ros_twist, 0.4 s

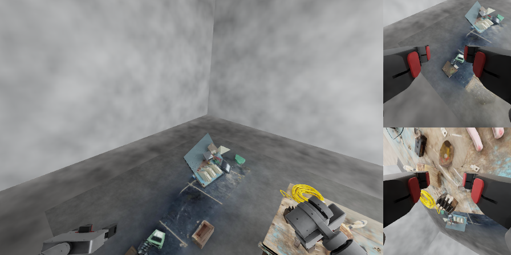R 612 -610 70, 32 -50 -81, -22 79 -57, 106. L 702 438 -8, 74 4 -67, 2 -100 -3, 106. Base. Camera 121 1 824, 92 -2 -40, 0 -100 3

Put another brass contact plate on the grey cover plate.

right_twist: {linear: {x: 0.001, y: -0.009, z: 0.003}, angular: {x: 0.00, y: -0.02, z: -0.20}}
right_gripper: {position: 0.106}
left_twist: {linear: {x: 0.000, y: 0.000, z: 0.000}, angular: {x: 0.00, y: 0.00, z: 0.00}}
left_gripper: {position: 0.106}
cmd_vel: {linear: {x: 0.000, y: 0.000}, angular: {z: 0.003}}
